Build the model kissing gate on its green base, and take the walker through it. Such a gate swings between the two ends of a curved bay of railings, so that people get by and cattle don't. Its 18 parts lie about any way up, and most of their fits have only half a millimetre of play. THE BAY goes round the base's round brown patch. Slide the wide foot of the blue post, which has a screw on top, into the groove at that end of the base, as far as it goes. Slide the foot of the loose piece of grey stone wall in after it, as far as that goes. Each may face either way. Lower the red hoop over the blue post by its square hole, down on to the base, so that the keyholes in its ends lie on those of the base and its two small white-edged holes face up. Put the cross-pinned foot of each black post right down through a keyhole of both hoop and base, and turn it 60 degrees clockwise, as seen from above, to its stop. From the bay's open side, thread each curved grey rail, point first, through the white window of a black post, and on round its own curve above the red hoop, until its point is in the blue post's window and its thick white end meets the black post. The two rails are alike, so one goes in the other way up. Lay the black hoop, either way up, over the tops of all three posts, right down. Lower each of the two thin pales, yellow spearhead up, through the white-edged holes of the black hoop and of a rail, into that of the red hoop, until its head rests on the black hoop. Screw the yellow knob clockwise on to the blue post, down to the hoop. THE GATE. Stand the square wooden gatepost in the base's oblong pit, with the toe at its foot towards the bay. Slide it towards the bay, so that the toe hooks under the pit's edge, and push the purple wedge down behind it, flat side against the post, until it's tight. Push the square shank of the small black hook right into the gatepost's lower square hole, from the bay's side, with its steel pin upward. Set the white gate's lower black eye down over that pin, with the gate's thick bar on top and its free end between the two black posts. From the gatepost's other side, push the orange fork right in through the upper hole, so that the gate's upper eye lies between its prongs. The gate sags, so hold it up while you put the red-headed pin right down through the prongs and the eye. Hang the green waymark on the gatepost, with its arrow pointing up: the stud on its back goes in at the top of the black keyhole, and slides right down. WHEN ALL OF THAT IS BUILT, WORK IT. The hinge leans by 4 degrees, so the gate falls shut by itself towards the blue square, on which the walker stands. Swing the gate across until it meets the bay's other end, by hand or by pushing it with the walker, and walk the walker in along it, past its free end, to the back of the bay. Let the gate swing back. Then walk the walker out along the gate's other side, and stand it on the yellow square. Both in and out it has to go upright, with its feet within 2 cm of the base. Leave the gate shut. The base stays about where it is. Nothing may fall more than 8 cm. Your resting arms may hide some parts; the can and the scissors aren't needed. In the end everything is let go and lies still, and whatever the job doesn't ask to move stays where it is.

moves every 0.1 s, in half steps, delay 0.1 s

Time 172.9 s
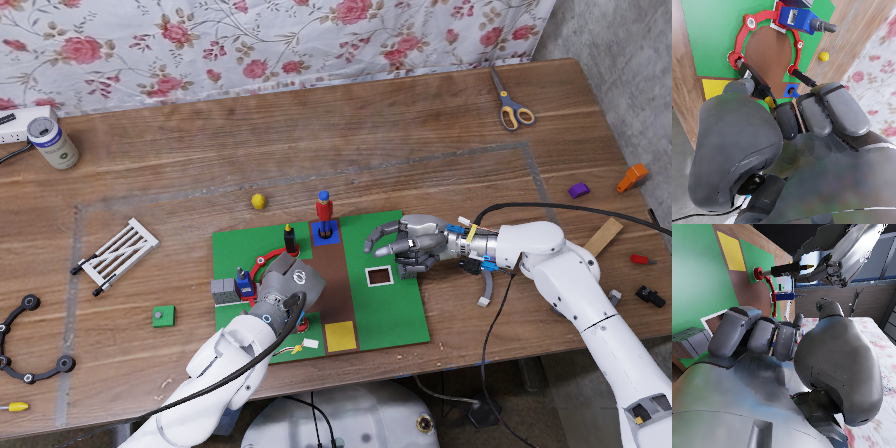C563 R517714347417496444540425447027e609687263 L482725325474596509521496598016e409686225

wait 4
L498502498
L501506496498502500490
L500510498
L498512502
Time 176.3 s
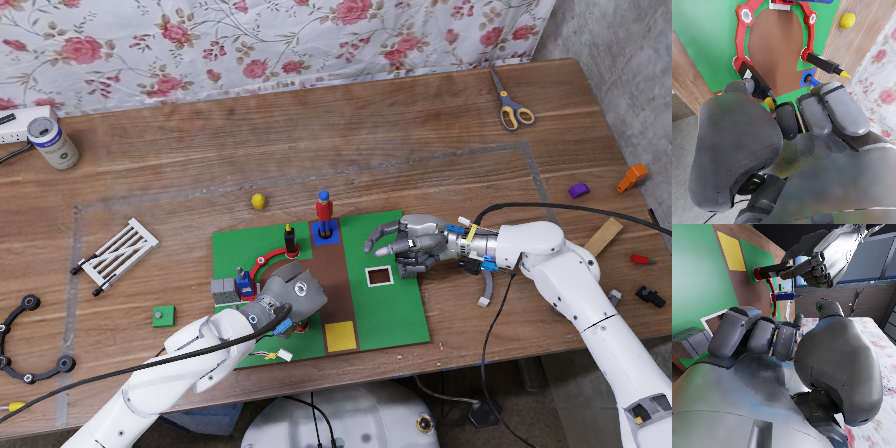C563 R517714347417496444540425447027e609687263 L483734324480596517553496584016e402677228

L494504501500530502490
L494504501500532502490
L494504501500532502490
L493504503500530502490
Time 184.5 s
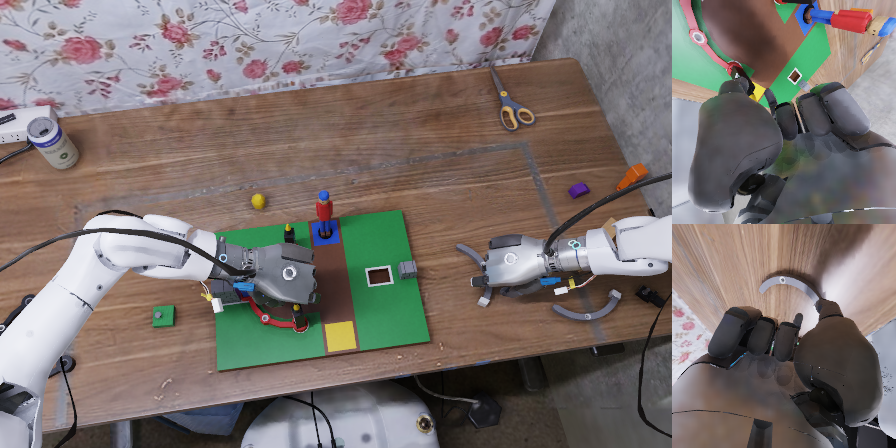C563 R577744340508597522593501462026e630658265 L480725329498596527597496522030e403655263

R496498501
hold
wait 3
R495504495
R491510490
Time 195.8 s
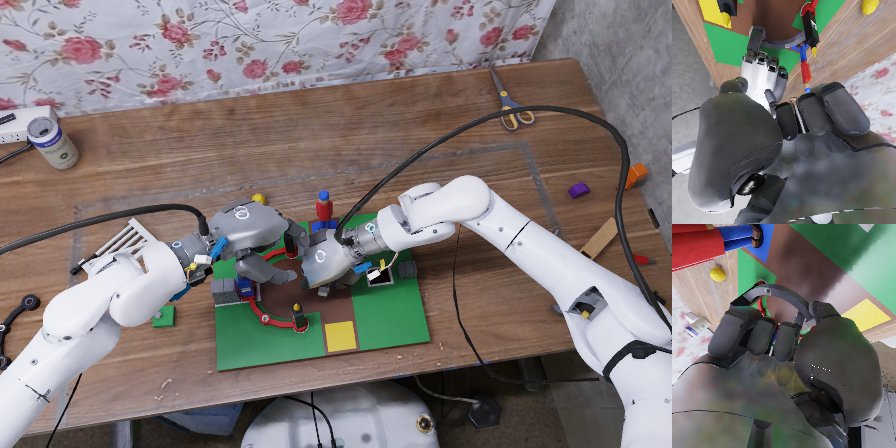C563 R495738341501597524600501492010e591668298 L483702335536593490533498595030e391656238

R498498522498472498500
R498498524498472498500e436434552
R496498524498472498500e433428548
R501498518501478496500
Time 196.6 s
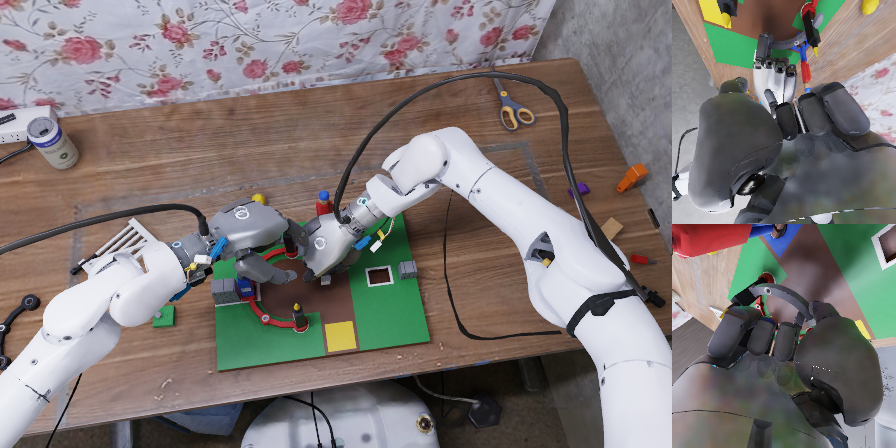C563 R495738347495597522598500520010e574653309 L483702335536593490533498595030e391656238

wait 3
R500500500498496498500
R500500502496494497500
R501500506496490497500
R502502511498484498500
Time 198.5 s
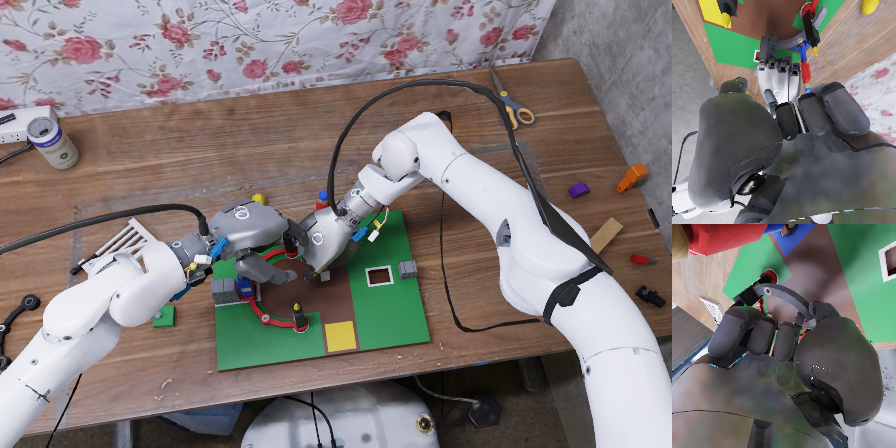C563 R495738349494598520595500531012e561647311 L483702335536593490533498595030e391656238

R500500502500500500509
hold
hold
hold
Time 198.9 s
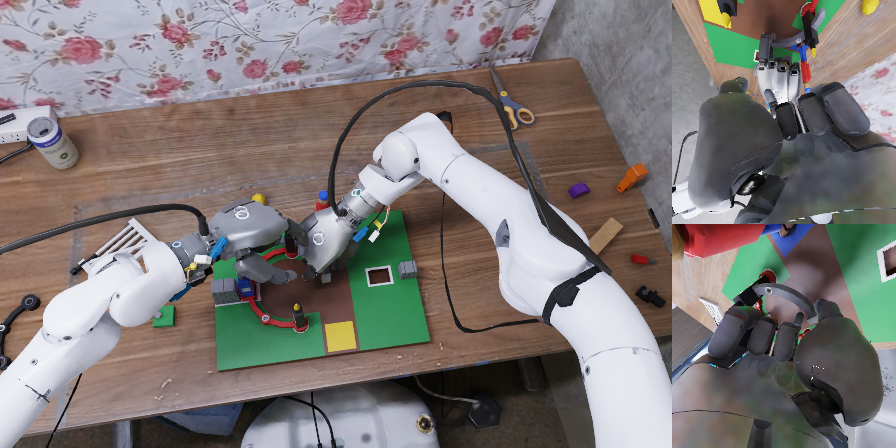C563 R495739349494598520595500531023e561647311 L483702335536593490533498595030e391656238

hold
R500492498
R501484496
R501474496
R500468498
R501462496
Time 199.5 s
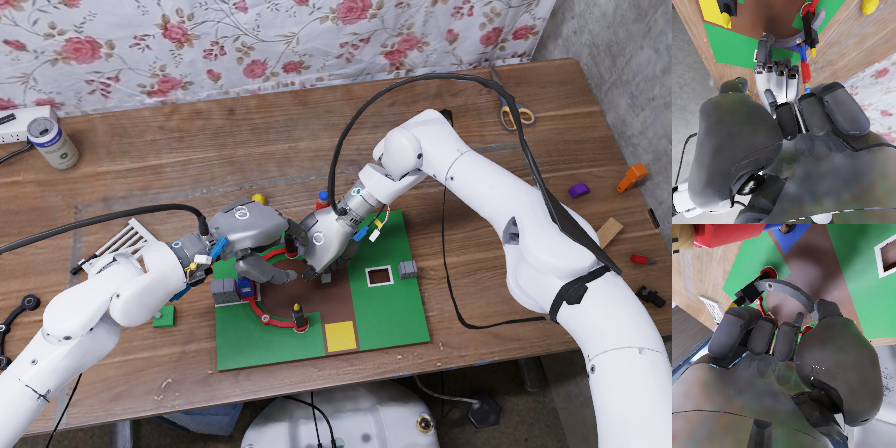C563 R495736348494598520595499531023e564645312 L483702335536593490533498595030e391656238

R501458494
R499466496e519472507
R498476500e511472506
R512496504
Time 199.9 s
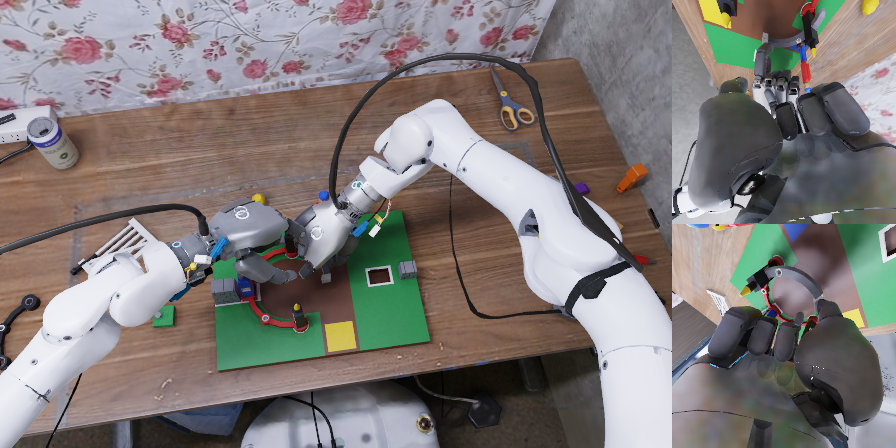C563 R494728346493598519595501531023e568642313 L483702335536593490533498595030e391656238

R508500501
hold
hold
hold
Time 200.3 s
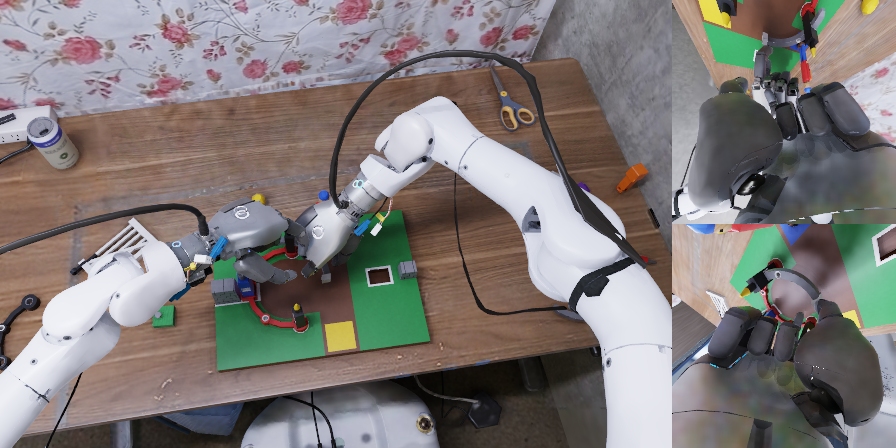C563 R495728347494598520595500531023e570640313 L483702335536593490533497595030e391656238

R516492503500504500500 L504494501505506507500
R528482505502506498500 L506488499510510514500
R555468525506510499500 L517498497524524528500
R572458543508512501500 L528516492533536542500
R579454548509520520500e613472478 L537530488535540546500
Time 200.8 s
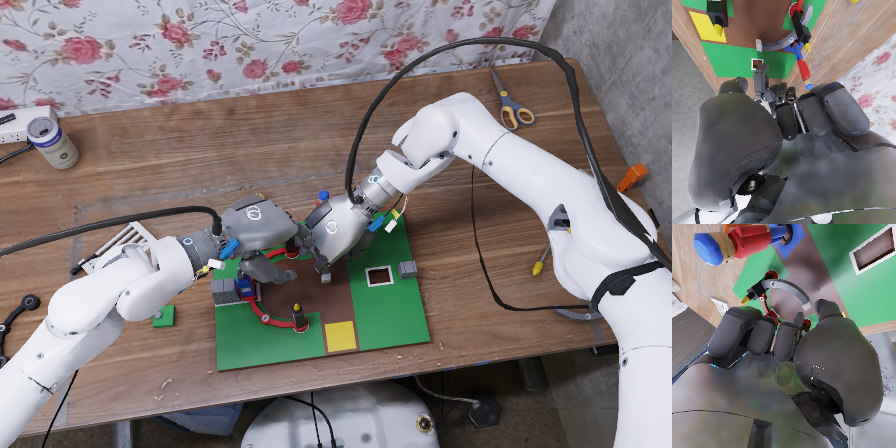C563 R504725350496597522597498526023e580639312 L484703335519598498544493589030e392657241

R573454539510528536500e645488455 L537536488535540546500
R564470515505538541500 L537542486535540546500
R539478494500544547500 L537546486534540548500
R517478483495550542500 L537548484534542548500
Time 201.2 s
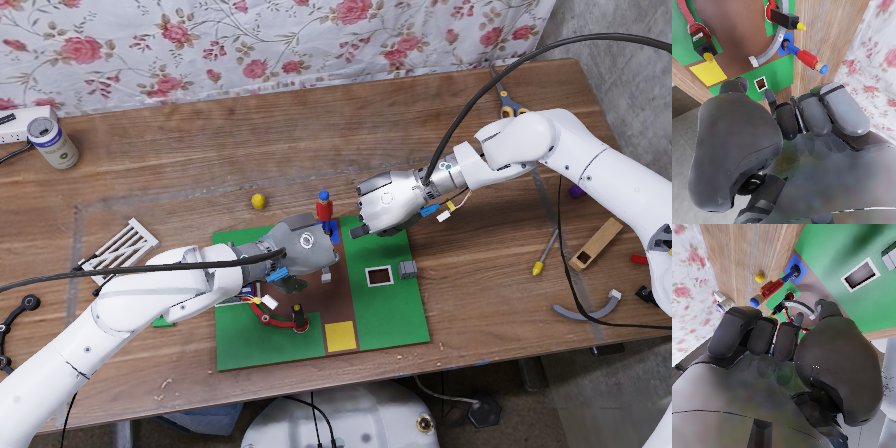C563 R516715357477592531597523502023e606638302 L489712334486596524570493571030e397660249

R510480479488556536500 L537550484535542546500
R498478473476554533500 L535554484534540548500
R497482471467552527500 L538556482532540548500
R488478474460548520500 L537554484531542546500
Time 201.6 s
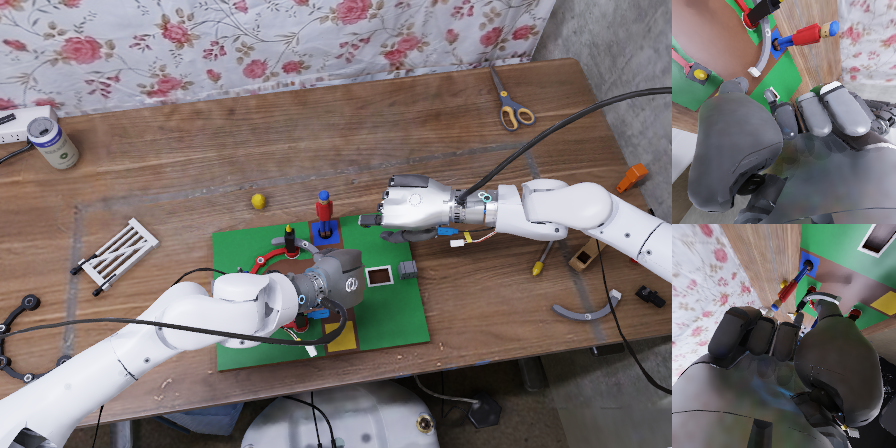C563 R518709355467589532580544460023e624642285 L495723333464575555588506548030e403664257

R482476475453544514500 L530556489531540546500
R473472477445536511500 L521550493526532539500
R471472479442528508500 L515546494519526532500
R465466492440516506500 L503532505511516518500
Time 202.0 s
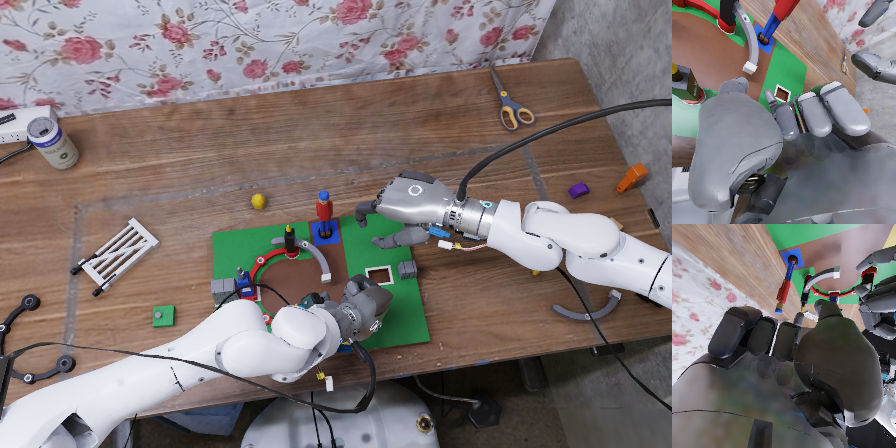C563 R514704351465593508558529423023e628641279 L500732333462549579592526528030e411668263

R460462499440508504500 L499522506503506509500
R461460514457500501500e466512545 L497508508
R466464521470496499500e462514544 L499500504
R473472518482496501500
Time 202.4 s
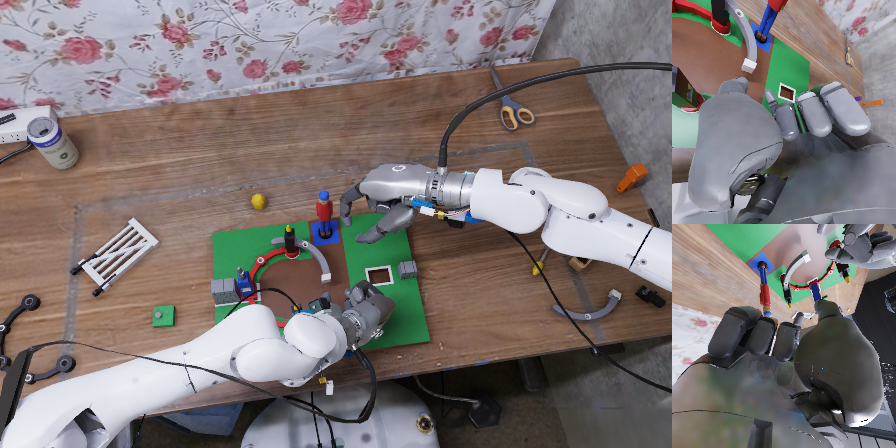C563 R508699350463590476554499416023e624641285 L500736334463544582592531525030e413669264

R481480515492496501500
R490488509
R495492505
R499496504
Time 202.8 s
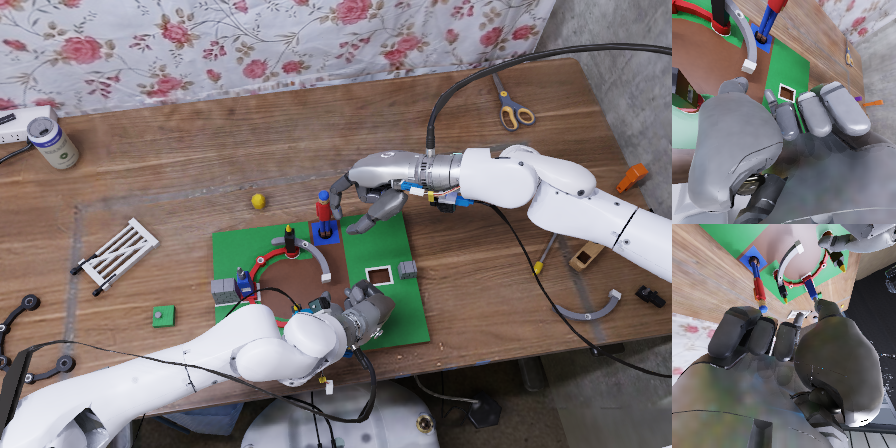C563 R504696352464587466556491417023e620642290 L500736334463544582592531525030e413669264

R500496502
R498496502
hold
hold
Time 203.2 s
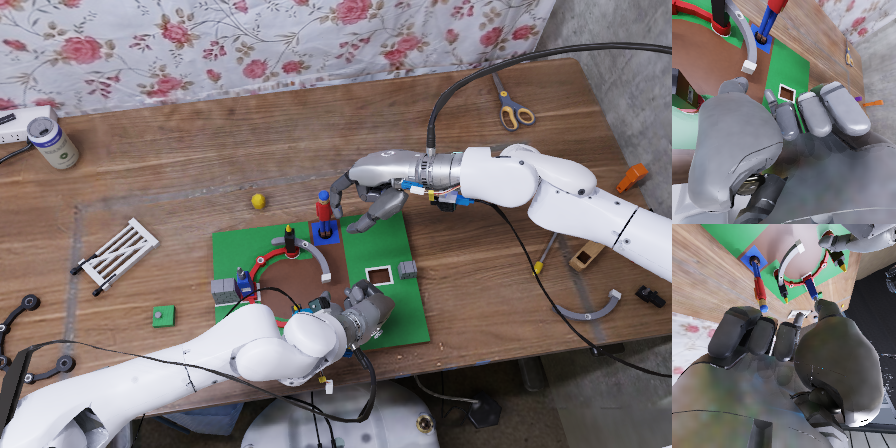C563 R504696352464587467556491417023e620642290 L500736334463544582592531525030e413669264

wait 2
L493504503500504500500
L488508508500506502500
L483512517
L484514526
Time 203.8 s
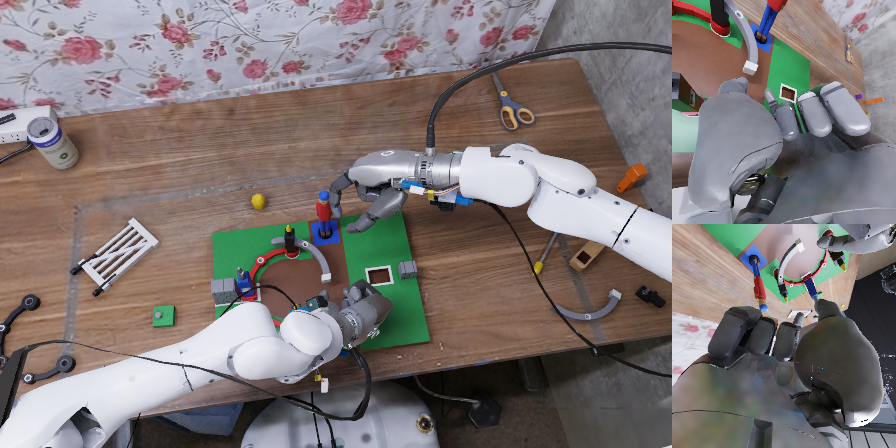C563 R504695352464587467556492417023e620642290 L499737335465544583592531522030e412668264

L483514528
L483514528
L488512524
L488512522
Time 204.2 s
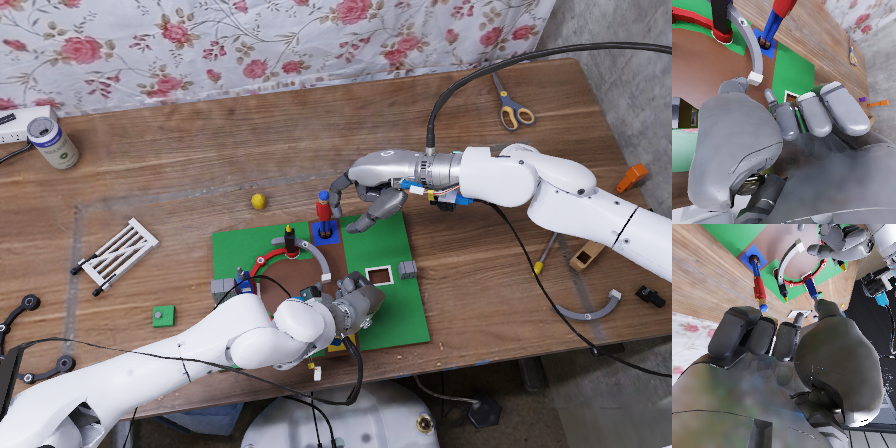C563 R504695352464587467556492417023e620642290 L496740340465544583592532522031e412667265

L493508517
L496506513
L501502508
hold
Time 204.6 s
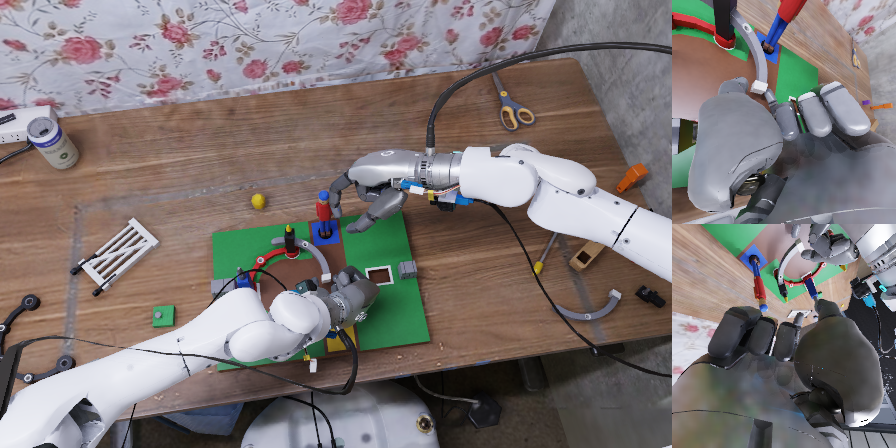C563 R504695352464587467556492417023e620642290 L495742344464544583592532523031e412667265

hold
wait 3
L504498501
L504498501500502500469
L502498500500502500469
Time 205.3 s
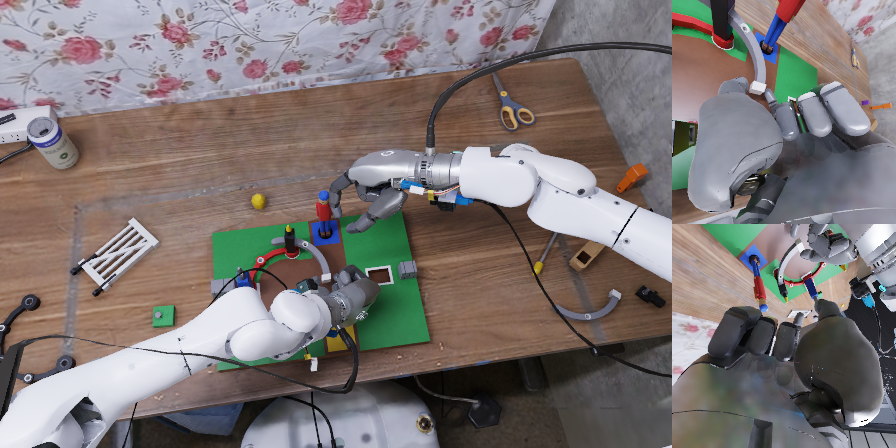C563 R504695352464587467556492417023e620642290 L495741344465544583592532522023e413667266

L498500500500500500487
L498500500500500500487
L498500500500500500487
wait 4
L496496501497500493508
L496490501494502489500
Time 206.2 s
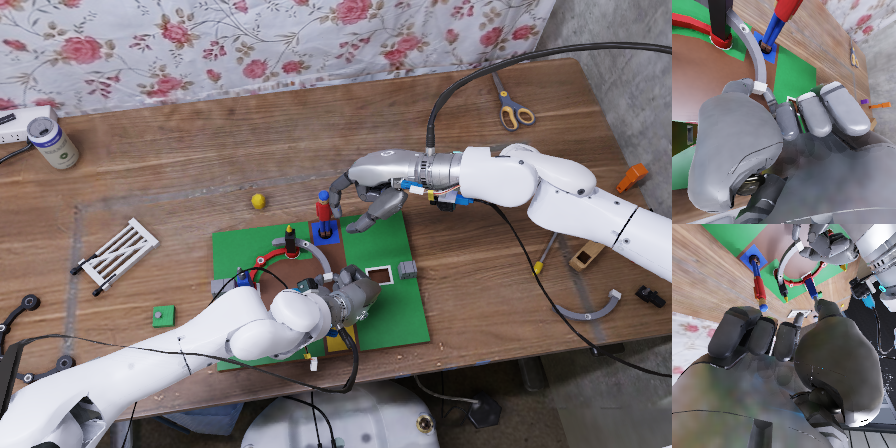C563 R504695352464587467556492417023e620642290 L495741344466544583593531521016e412667266

L494488509496494489500
L495488515498484489500
L494494523499474494500
L491498527500468500500
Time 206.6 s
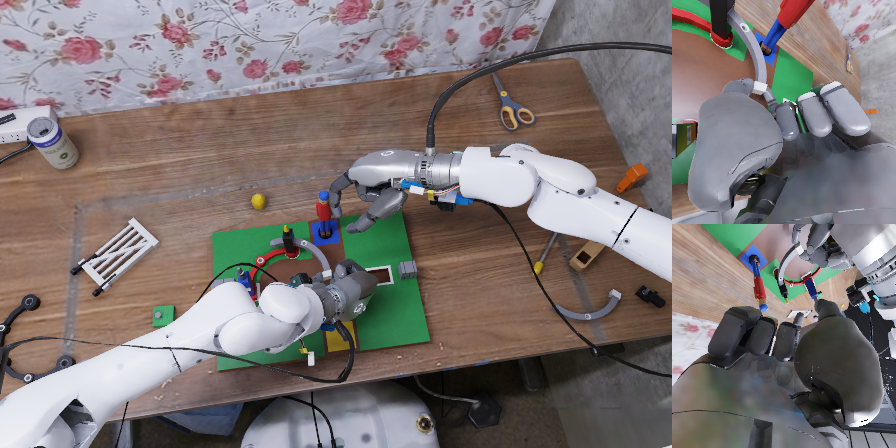C563 R504695352464587467556492417023e620642290 L495739345464549579593525527016e411666265

L498500522498470500500
L494500521500472500500
L491502517500480500500
L498502510498488500500
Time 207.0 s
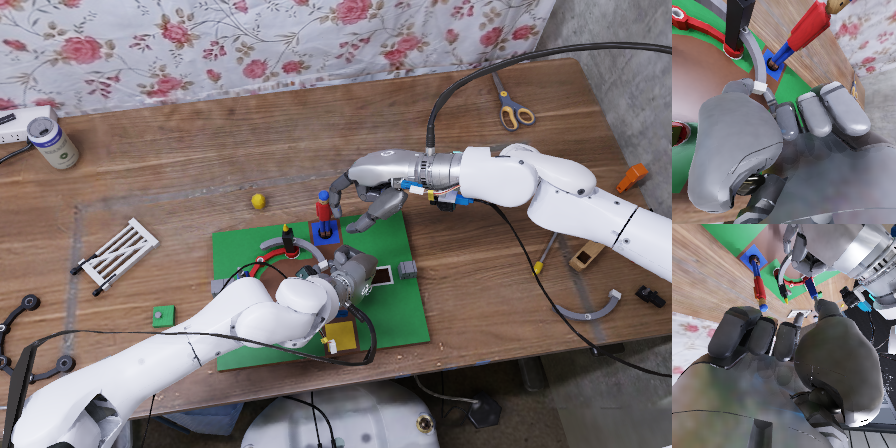C563 R504695352464587467556492417023e620642290 L493739349449549570586525545016e417670266

L499502506
hold
hold
hold
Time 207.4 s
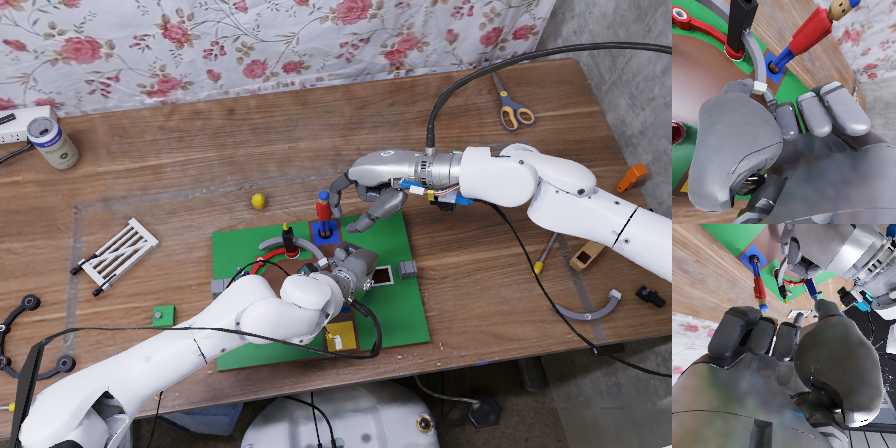C563 R504695352464587467556492417023e620642290 L493739350446550568584525548016e418671267

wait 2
L499500504500494498500
L499500508501486496500
L496500513500476498500
L495500519500468500500
L493500519500468500500
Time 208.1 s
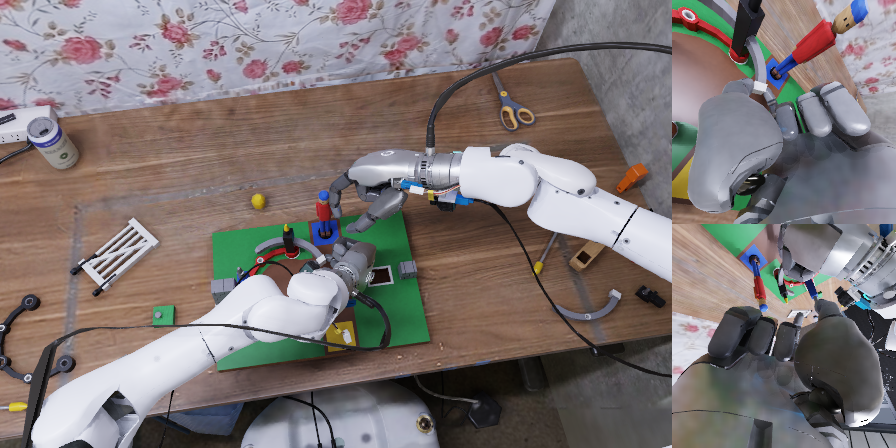C563 R504695352464587467556492417023e620642290 L492739352438550560577525559016e422673267

L491500519500470498500
L491500515500480498500
L494500509500488500500
L497500504500494500500
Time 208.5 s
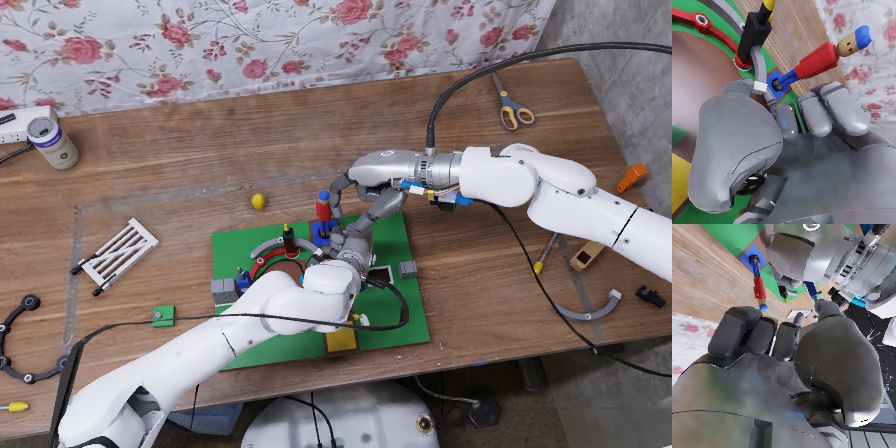C563 R504695352464587467556492417023e620642290 L491740355429550549566525571016e428676269

hold
hold
hold
L502498500500500500520
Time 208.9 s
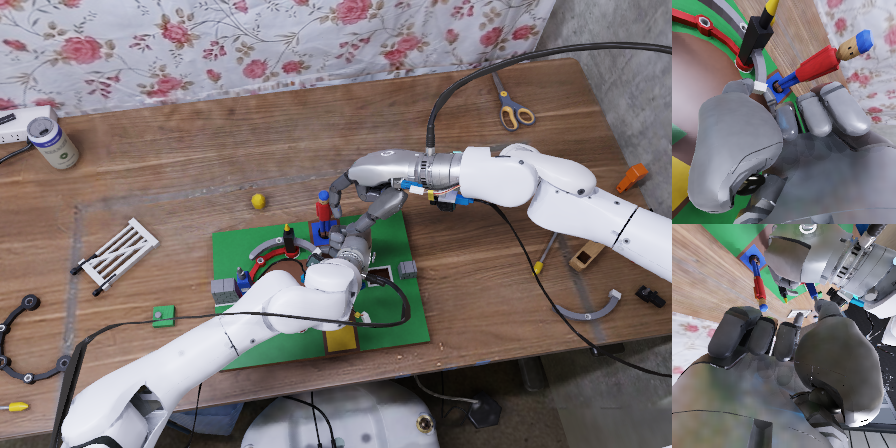C563 R504695352464587467556492417023e620642290 L490740356428550547564525572016e428676269

L502498500500500500520
L502498500500500500510
hold
hold
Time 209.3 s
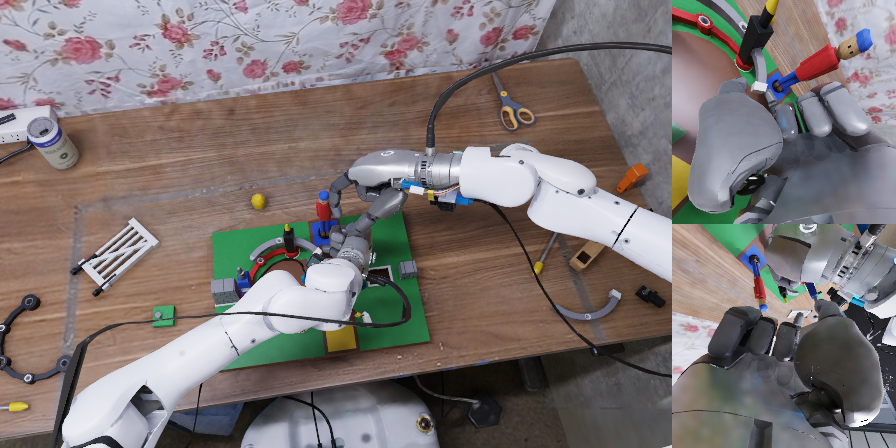C563 R504695352464587467556492417023e620642290 L491740356428551547565525572031e429677269

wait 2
L505496497
L511492494
L520488489
L524484488
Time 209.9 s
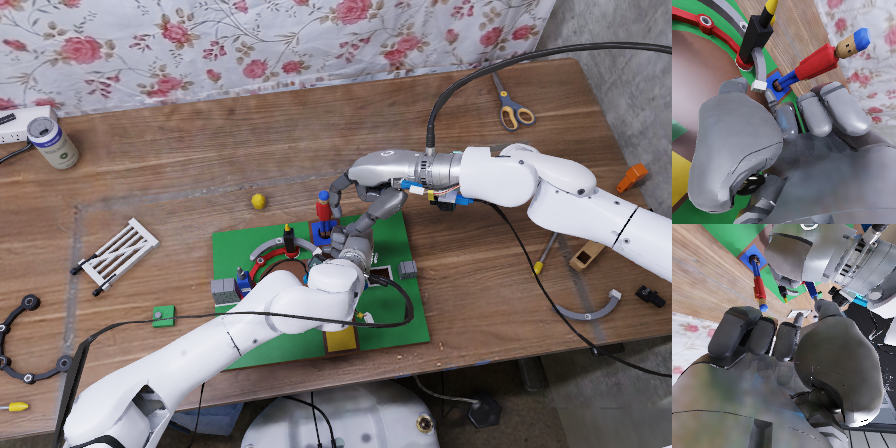C563 R504695352464587467556492417023e620642290 L492739355427550547564525573031e429677269

L527482484
L530480481
L525484484
L518490489
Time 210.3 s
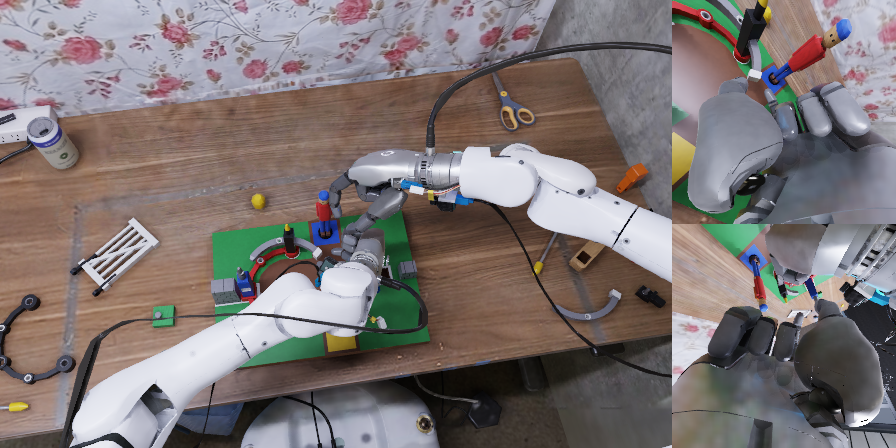C563 R504695352464587467556492417023e620642290 L496735352427550547564525573031e431677270

L509496495
L505500497
hold
hold
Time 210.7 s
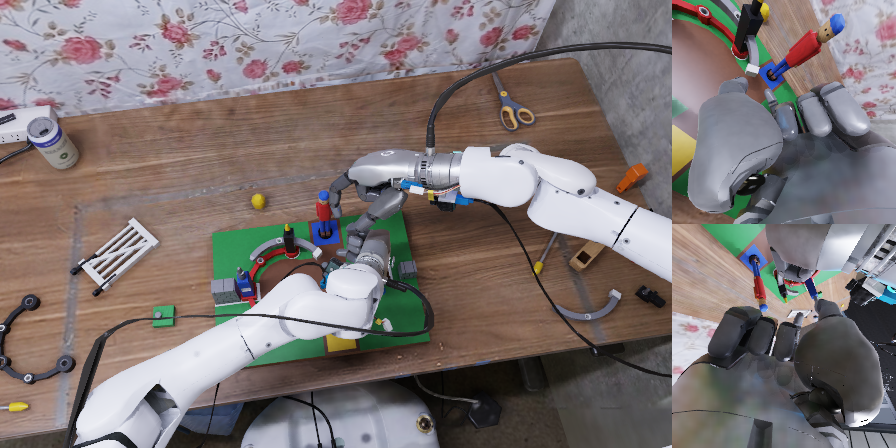C563 R504695352464587467556492417023e619642291 L498734351428550547564525572031e431677270

hold
R491494503503498494500 L500484490505512505500
R481488505506494489500 L499468484512524510500
R448502509513486474500 L495450469518538513500
R422524515517482460500 L495440457518546513500
R398546517520484453500 L483430434512554510500
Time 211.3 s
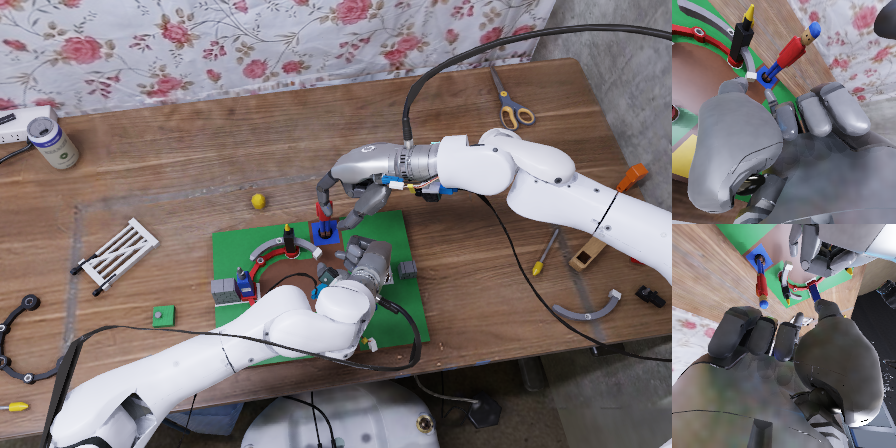C563 R497697354479593470559488420023e612641297 L497727347435540564575524561031e422673267

R391566522523488449500 L473422416509562508500
R391576518520492453500 L461430416500556500500
R395580519517498456500 L460440422493548493500
R414580518516502462500 L453450439488538490500
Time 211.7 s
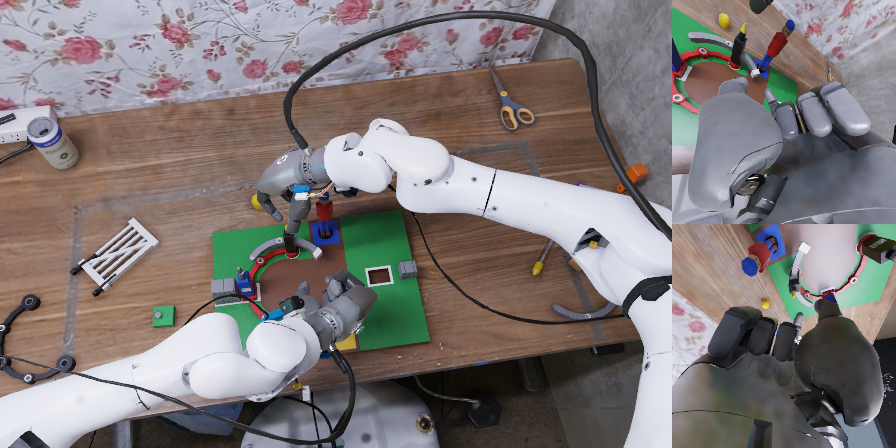C563 R475710358514598485559479422023e583640311 L490715331465539585593524527031e401659256

R426574516514504468500 L450462449484532487500
R453566514510506475500 L447468463481526483500
R469558513509506481500 L443474468477520480500
R492546509504504487500 L436476481472514473500
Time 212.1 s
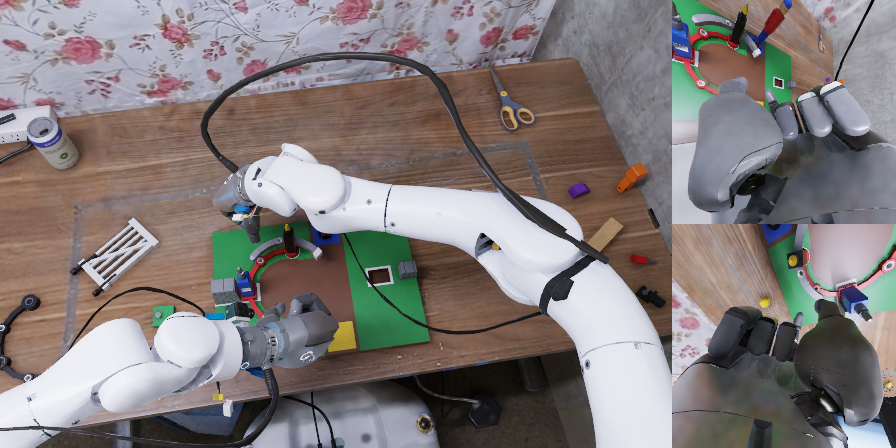C563 R460723361533594493553476419023e557641312 L481709318492554583599514500031e387642239

R504536501501502492500 L431478490467508470500
R508520503 L424480504462494461500
R504510501 L423482511457480456500
L424502518460466459500
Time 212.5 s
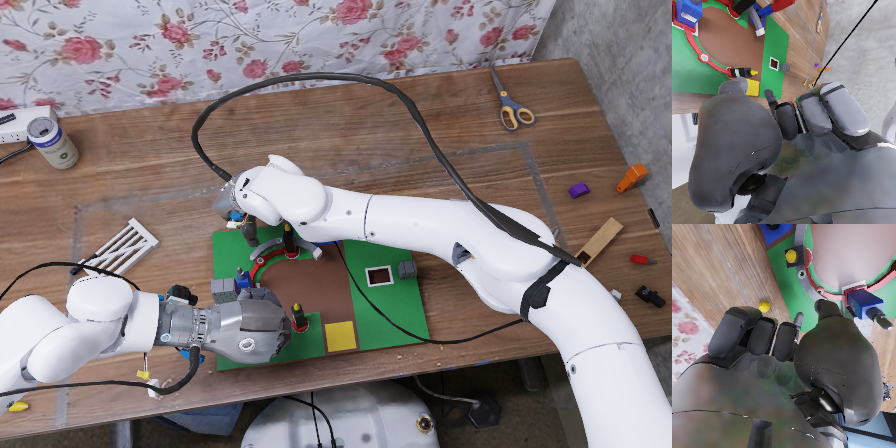C563 R460728362537593494551474418023e551643310 L470704315512574566599487496031e385635231

L434518517462456461500
L451528512470462473500
L464528510480472485500
L474520510486476487500
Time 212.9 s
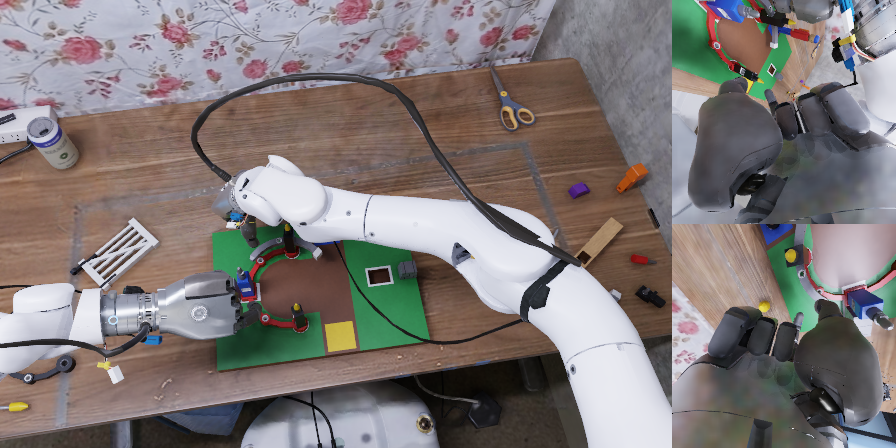C563 R460728362537593494551474418023e551643310 L459706317517584551590466526031e385637228

L476520510488476490500
L483514507493486495500
L491506503
hold
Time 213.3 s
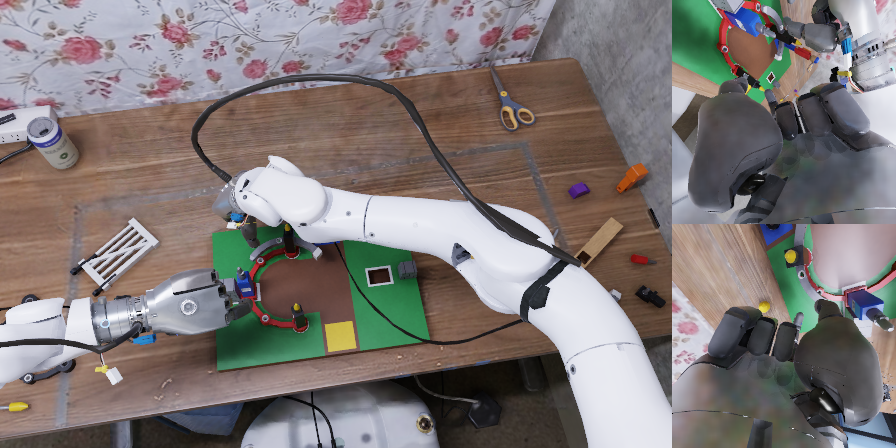C563 R460728362537593494551474418023e551643310 L456709319516587547584463540031e385639225

hold
hold
R504508501
R508516499504498501500
R514530498
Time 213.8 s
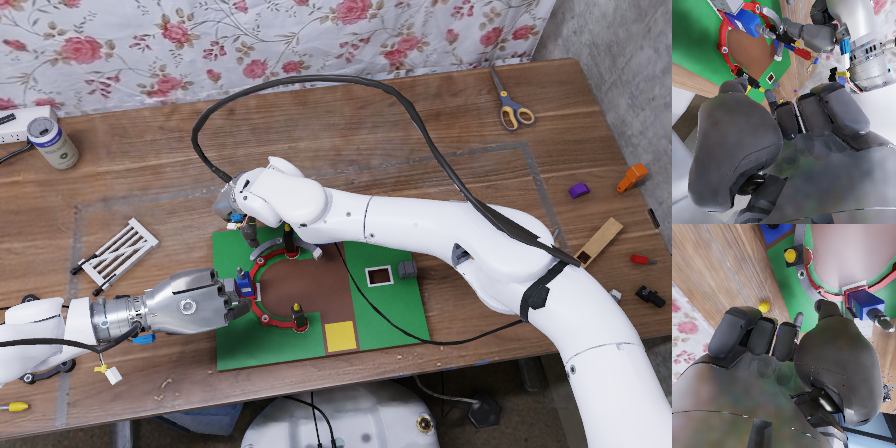C563 R460729362537593495551475418023e551643310 L456709319516587547584463540031e385639225

R519538495
R517536497
R514528498
R512522500
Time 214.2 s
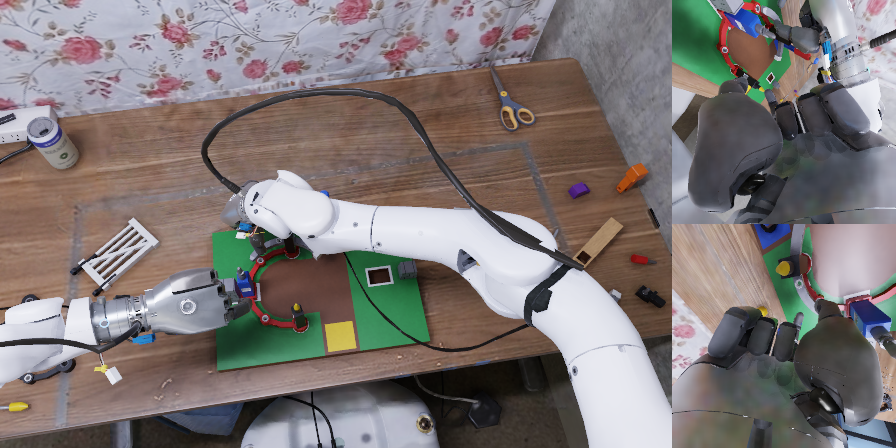C563 R462736361537593496552476418023e553646310 L456709319516587547584463540031e385639225

R512522500
R510518500
R510516500
R508508501
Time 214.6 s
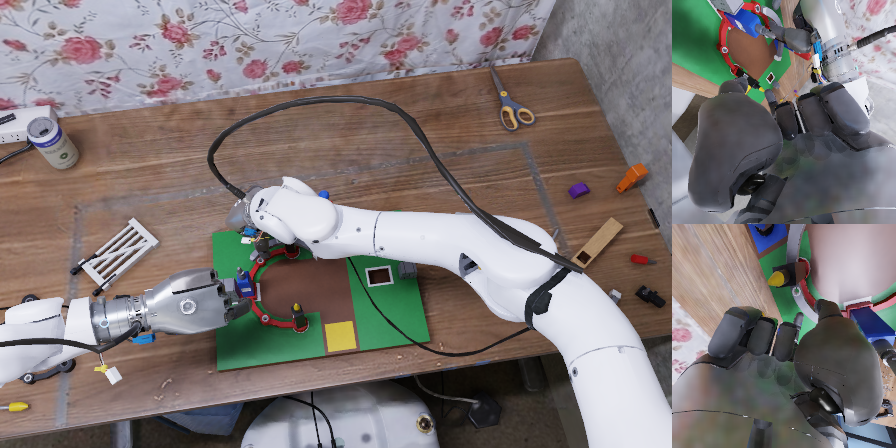C563 R464739361537593496552476418023e554648310 L456709319516587547584463540031e385639225

R504502501
hold
hold
hold
R502500502500500500475
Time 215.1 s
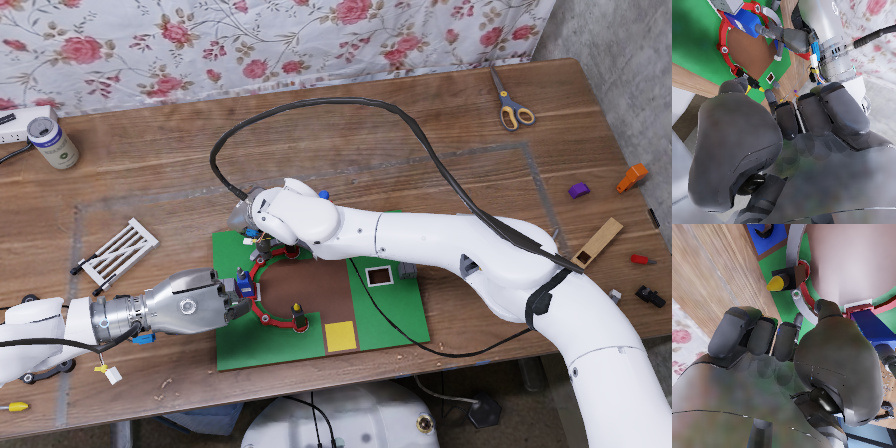C563 R465740361537593496552476418023e554649310 L456709319516587547584463540031e385639225

R502500502500500500475
R502500502500500500492
R502500502500500500492
R502500502500500500492
